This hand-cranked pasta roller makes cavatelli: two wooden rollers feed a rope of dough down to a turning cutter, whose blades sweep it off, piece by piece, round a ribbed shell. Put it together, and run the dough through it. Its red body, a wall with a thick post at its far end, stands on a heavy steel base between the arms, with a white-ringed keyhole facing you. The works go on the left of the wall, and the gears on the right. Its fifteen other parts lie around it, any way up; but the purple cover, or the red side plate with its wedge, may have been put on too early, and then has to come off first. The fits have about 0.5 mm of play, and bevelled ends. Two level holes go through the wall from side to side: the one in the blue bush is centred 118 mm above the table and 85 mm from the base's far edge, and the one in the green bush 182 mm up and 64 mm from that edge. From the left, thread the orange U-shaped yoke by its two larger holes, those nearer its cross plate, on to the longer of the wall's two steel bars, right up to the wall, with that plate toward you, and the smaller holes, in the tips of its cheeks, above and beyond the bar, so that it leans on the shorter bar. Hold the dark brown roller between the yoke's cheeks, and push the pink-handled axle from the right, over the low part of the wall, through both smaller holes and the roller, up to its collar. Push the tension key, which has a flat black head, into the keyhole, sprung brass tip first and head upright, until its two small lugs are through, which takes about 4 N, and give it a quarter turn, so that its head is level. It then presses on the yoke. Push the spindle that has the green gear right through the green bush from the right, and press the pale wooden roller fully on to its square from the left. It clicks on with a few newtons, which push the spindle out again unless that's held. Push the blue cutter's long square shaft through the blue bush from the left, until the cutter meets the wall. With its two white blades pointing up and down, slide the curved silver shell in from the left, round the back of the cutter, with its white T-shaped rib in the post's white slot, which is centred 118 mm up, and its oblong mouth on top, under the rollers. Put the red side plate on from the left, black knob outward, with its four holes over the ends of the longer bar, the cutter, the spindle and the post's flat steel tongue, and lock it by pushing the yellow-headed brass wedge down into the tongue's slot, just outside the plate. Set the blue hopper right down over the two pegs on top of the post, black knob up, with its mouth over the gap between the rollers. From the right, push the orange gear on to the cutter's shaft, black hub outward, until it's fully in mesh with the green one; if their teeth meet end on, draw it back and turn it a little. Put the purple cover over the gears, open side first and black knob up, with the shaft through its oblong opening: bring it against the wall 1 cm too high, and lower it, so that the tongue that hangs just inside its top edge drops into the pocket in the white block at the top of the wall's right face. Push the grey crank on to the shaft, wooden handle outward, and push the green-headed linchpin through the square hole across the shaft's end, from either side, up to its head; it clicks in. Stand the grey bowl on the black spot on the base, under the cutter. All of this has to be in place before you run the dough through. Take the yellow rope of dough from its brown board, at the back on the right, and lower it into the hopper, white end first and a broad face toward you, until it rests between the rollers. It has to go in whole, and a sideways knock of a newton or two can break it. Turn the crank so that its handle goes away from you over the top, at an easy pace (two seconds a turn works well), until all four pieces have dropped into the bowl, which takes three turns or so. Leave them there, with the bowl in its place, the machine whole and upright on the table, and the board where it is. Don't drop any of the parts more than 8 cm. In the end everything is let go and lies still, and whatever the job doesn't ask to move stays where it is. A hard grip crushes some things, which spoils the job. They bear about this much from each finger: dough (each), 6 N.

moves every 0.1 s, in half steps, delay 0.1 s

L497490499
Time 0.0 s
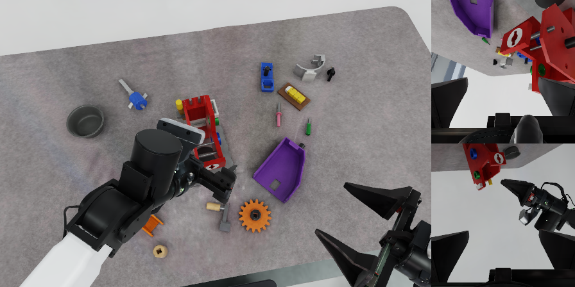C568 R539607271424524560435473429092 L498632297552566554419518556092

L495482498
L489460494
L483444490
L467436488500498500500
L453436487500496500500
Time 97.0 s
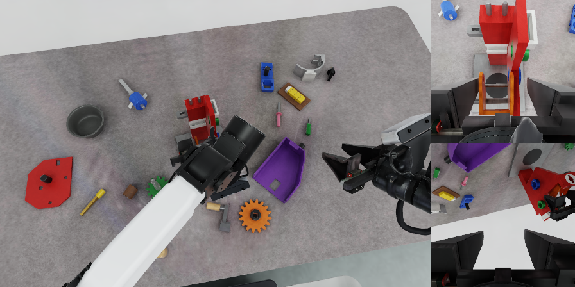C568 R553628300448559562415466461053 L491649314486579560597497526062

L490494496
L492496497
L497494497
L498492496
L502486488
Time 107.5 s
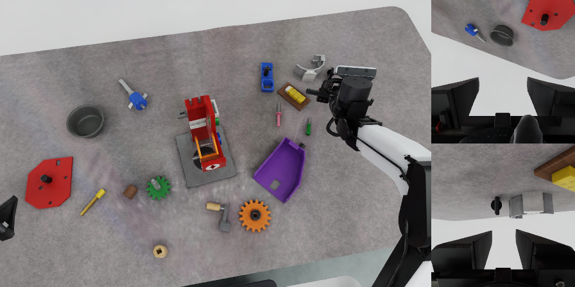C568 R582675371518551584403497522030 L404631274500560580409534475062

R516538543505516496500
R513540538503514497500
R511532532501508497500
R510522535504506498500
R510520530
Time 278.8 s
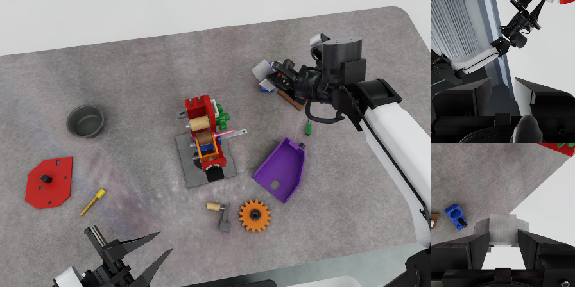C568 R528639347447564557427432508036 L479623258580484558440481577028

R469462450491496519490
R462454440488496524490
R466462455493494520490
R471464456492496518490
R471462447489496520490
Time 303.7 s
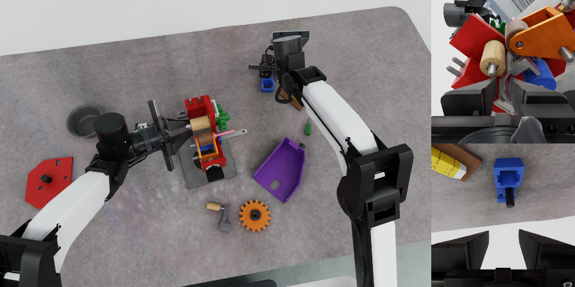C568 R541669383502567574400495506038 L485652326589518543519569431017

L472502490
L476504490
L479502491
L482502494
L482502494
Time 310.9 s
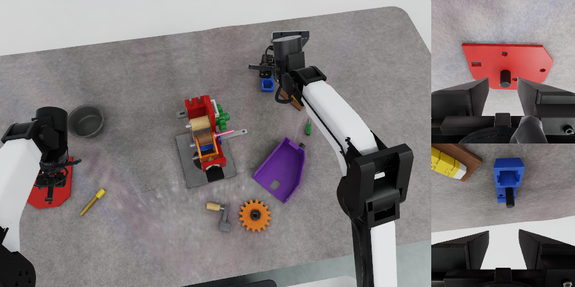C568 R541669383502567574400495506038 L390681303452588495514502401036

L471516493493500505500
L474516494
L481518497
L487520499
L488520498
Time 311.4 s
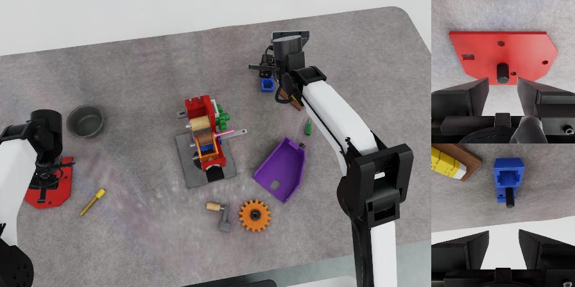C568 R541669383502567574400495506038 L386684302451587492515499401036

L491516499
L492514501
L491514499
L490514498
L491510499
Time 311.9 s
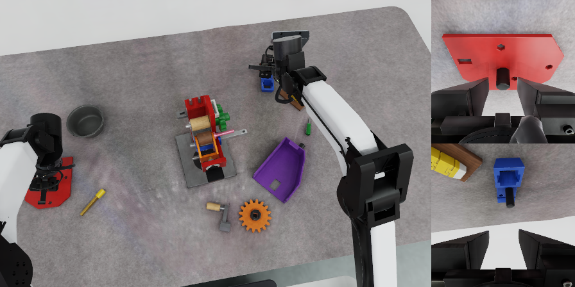C568 R541669383502567574400495506038 L384687302451587492515499401036

L494510500
L496508500
L497504499
hold
hold
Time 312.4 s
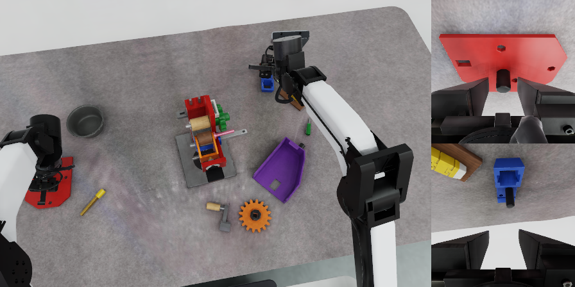C568 R541669383502567574400495506038 L383688302451587492514499401036

hold
hold
hold
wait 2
L500500500501500502463
L500500500501500502463
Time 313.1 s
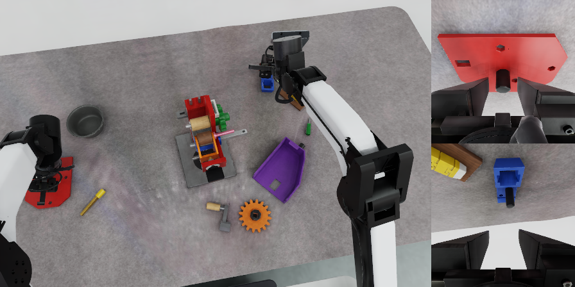C568 R541669383502567574400495506038 L383689302451587492514499401029

L500498500500500500479
L500498500500500500483
L500500500500500500483
L500500500500500500483
L500492500
L500484500
L505466502501500497490
L509450507505498496490
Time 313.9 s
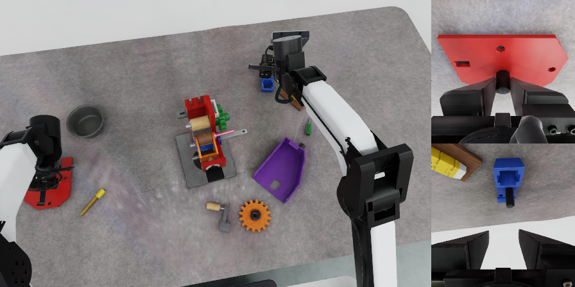C568 R541669383502567574400495506038 L383688302451587491514498401018

L529448512509494485490
L547452513512492476490
L566460512511488465490
L573462513513486462490
L551478507508490473490
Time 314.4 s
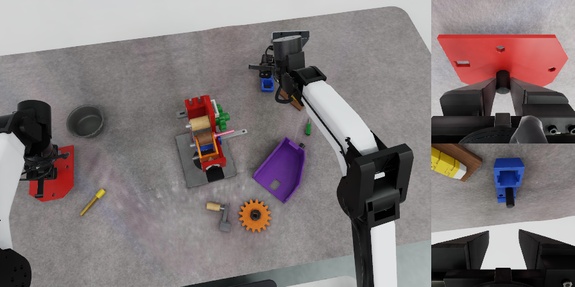C568 R541669383502567574400495506038 L392677305465594496520503402018

L554480504508490473490
L563474506508486466490
L578468511509484459490
L582470509508484458490
L580476504506484456490
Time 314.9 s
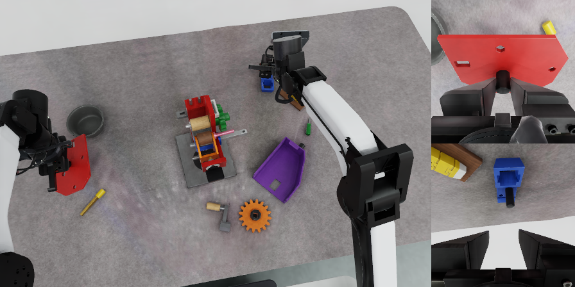C568 R541669383502567574400495506038 L405671307490599500530503405018

L580476504506482456490
L578476506505482455490
L577474509505484455490
L575476508503484455490
L575478508503484455490
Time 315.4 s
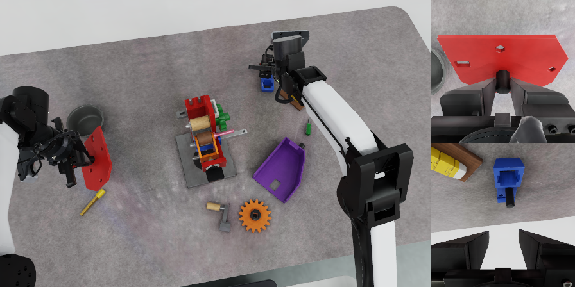C568 R541669383502567574400495506038 L422667309522597504542495409018

L572480507502484454490
L569482510502486454490
L565484510502486454490
L560484510502486454490
L542484508503490466490
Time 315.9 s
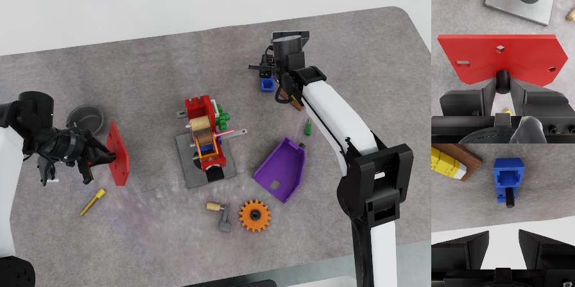C568 R541669383502567574400495506038 L435664310551586509548480414018

L535486507504492468490
L535486505504492468490
L535486505503492466490
L526486505503494477490
L521486504502496480490
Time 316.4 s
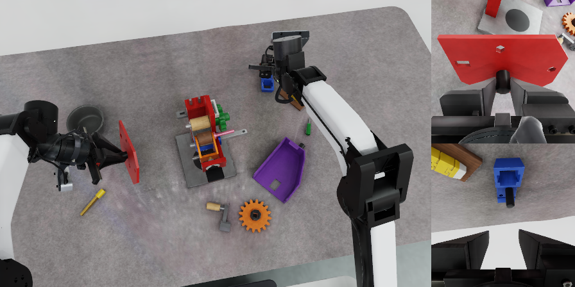C568 R541669383502567574400495506038 L442664310566574513548471417018

L522486502503496477490
L526486500504496472490
L522486502504494472490
L520484502503496475490
L520484500503496477490
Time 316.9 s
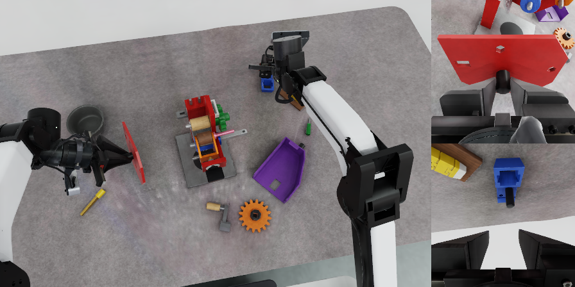C568 R541669383502567574400495506038 L446665310575565516546466418018

L515484500503498481490
L510484502504498488490
L507484501502498490490
L507484501501498491490
L507484501501500491490
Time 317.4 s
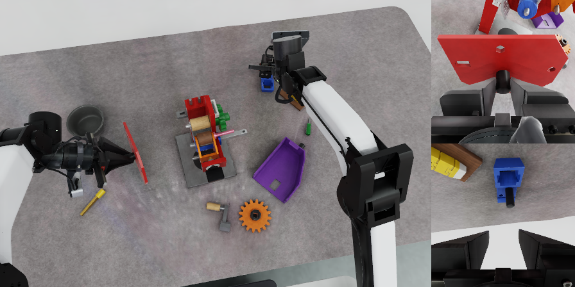C568 R541669383502567574400495506038 L447665310578561517546465418018

L507484501501500491490
L504488500501500493490
L504494500
L502496499
hold
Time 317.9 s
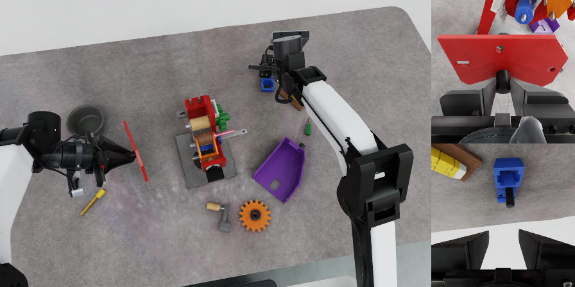C568 R541669383502567574400495506038 L447663310580558517545463418018

hold
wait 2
L508498503504502500490
L516496506509504501490
L534492514520510502490
L547490519529514501490
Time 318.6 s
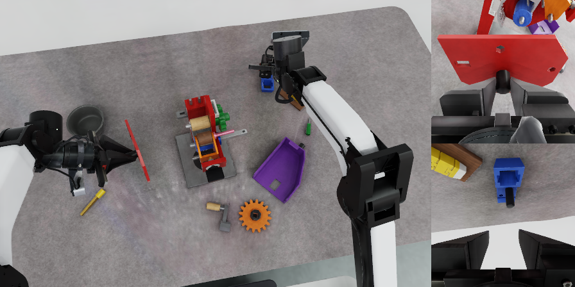C568 R541669383502567574400495506038 L449662310580557518543467416018

L558488526535518501490
L559488527538518502490
L536492520527512502490
L531492517524508501490
L531492517522508500490
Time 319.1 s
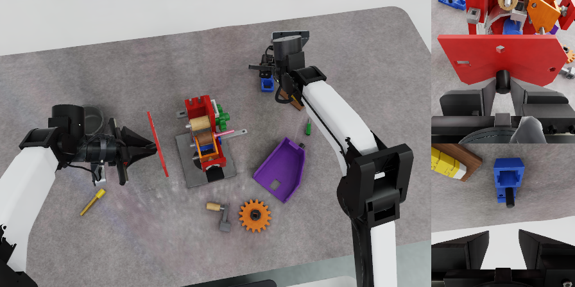C568 R541669383502567574400495506038 L461660315582553521533487406018

L536492520522510500490
L526494515515506500490
L519496514511504500490
L516500513509502501490
L520500511507502501490
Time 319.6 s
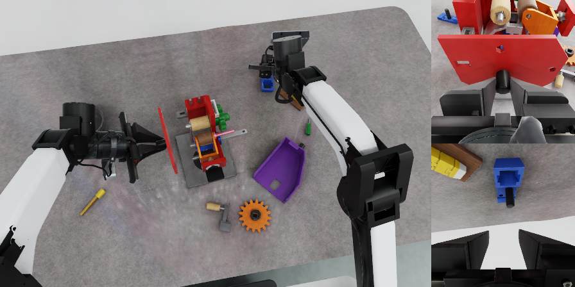C568 R541669383502567574400495506038 L468658317583551522528496404018

L518500512507502501490
L515502511
L509502511
L509502511
L510502513
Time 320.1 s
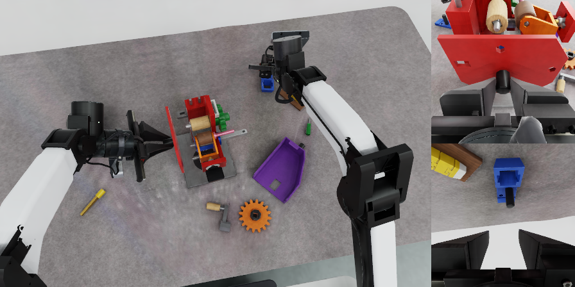C568 R541669383502567574400495506038 L471658317584550522526498404018

L507502512
L502502510
L498502510
L498502510
L498502510
L499504509
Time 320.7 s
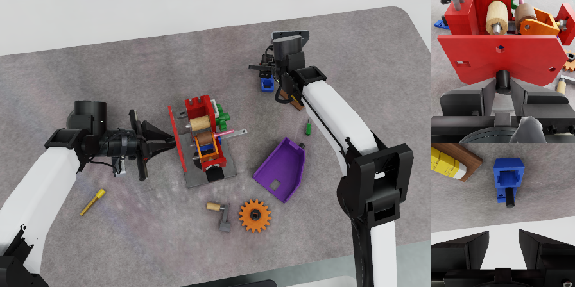C568 R541669383502567574400495506038 L473658318584550522526498403018

L499502507
L500502504
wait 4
L504500500
L508500503
L510500504
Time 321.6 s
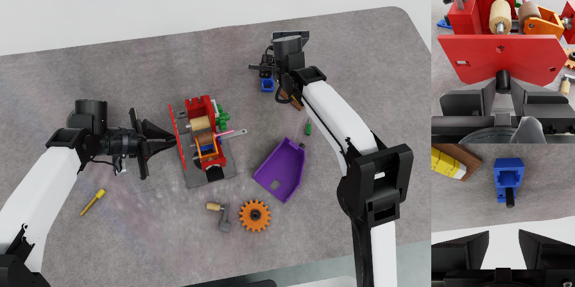C568 R541669383502567574400495506038 L473658319583550523527500404018

L510500504
L510498502
L510500502
L510500502
L508500503
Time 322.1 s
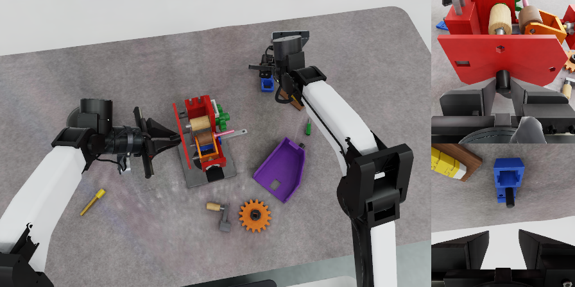C568 R541669383502567574400495506038 L475658320583550523527500404018

L504500500
hold
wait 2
L504502500
L507502501
L512500502
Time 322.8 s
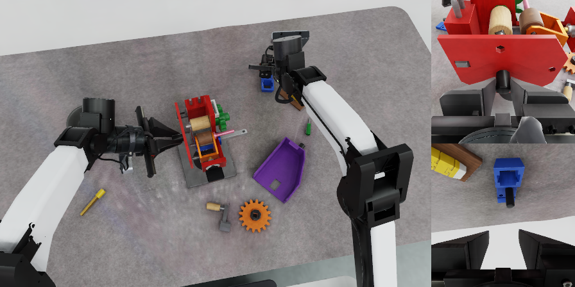C568 R541669383502567574400495506038 L477658320583550523527500404018

L514500503
L514500503
L512502502
L507502501
hold
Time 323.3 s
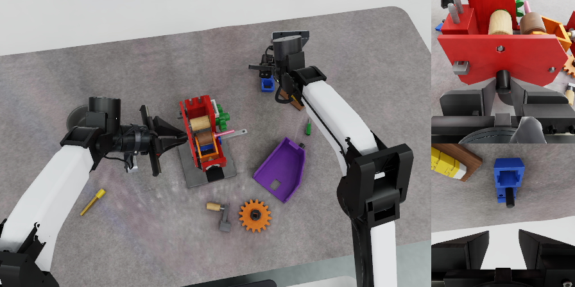C568 R541669383502567574400495506038 L479658321583550523527500404018

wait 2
L502500499
L504500500
L509500501
L512500502
L510500502
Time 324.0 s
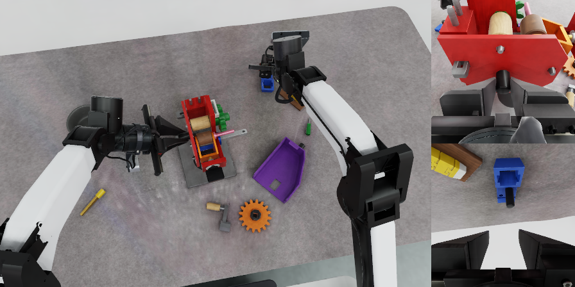C568 R541669383502567574400495506038 L480658321583550523527500404018

L507500501
L504500500
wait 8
L499500503
L496500502
L498500501502500499518
L498502501502500499518
L496502502502500499514
L495504498
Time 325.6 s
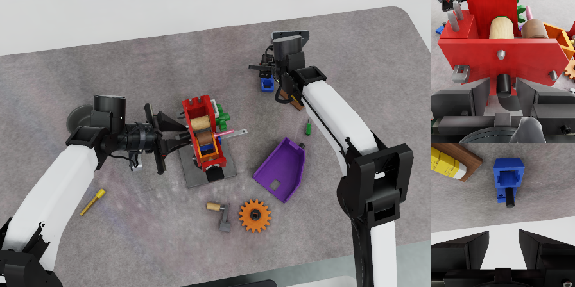C568 R541669383502567574400495506038 L481658322583550524528500404033

L496504495
L496504495
L497504497
L494500496
L490498498
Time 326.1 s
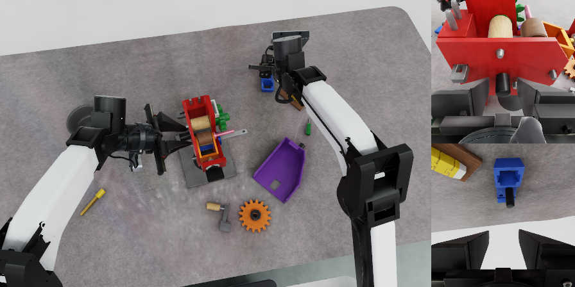C568 R541669383502567574400495506038 L481658321584550523527500404035

L482492494
L475486493
L474482494
L478484494
L482484494
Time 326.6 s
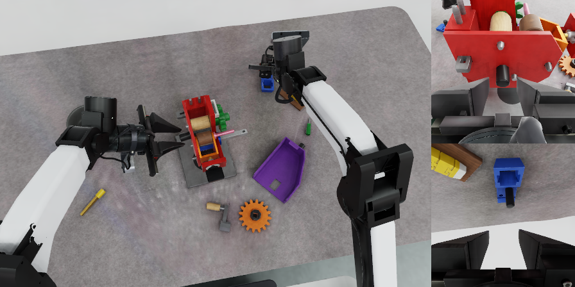C568 R541669383502567574400495506038 L477657320583550523527499404035

L485484495
L486486497
L486486497
L486486497
L488486496
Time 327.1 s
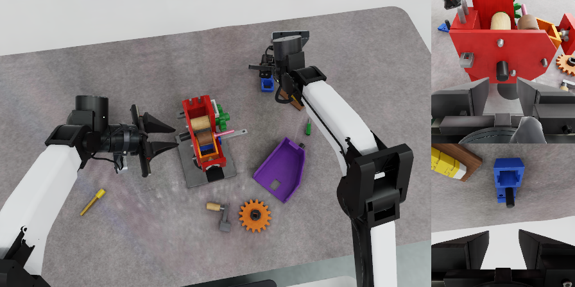C568 R541669383502567574400495506038 L474655319584550523527499404035

L492490497
L496492500
L498494501
L498494501
L498494501
L498494501
L498496501
hold
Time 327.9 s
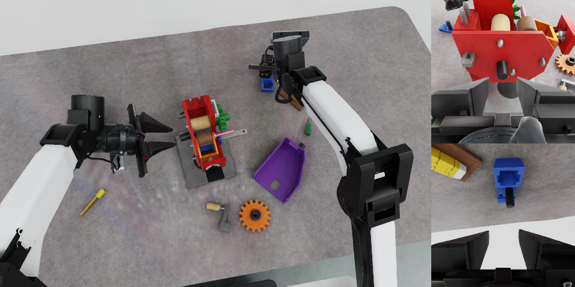C568 R541669383502567574400495506038 L473654319584550523527499404035

hold
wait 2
L497502497498498505500
L494506496495496509500
L486516493491490519500
L481524486487486525500
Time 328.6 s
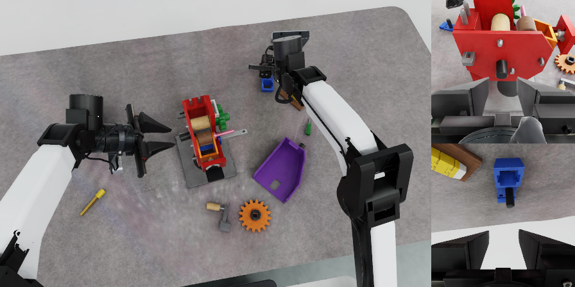C568 R541669383502567574400495506038 L472653318582553523528499404035

L473530481481484532500
L467536477477482533500
L460538476475482534500
L457532475477482533500
L452532472477480533500
